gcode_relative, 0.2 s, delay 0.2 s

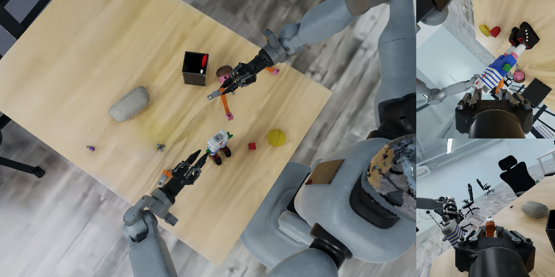R 471 -129 193, 34 93 -16, 78 -37 -50, 23. L 401 93 199, -7 -98 -19, 72 8 -69, 39. Camera 251 250 1356, 14 -18 -97, -82 -57 -1

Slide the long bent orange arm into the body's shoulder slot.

T1 G91 G1 X-19.7 Y5.2 Z3.9 A-3.4 B-4.8 C4.6 S0.0
T2 G91 G1 X-0.1 Y-0.1 Z-0.4 A0.0 B0.0 C0.0 S38.8
